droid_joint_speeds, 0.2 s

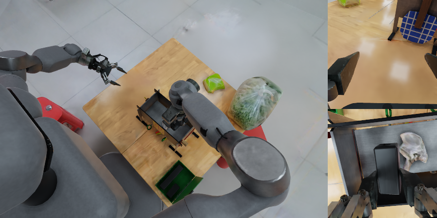R joints 40 74 -94 93 -2 19 -57, 428 -2 200, 1 -1 -100, -8 100 -1, 33. L joints 43 -27 20 -47 -64 -35 74, 403 412 123, 42 -82 -38, -88 -48 5, 87. Camera 171 -177 1111, 26 28 -93, 73 -68 0

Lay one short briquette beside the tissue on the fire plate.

[-0.42, 0.03, 0.04, -0.21, -0.32, -0.05, 0.08, 0.74, 0.00, 0.00, 0.00, 0.00, 0.00, 0.00, 0.00, 0.00]
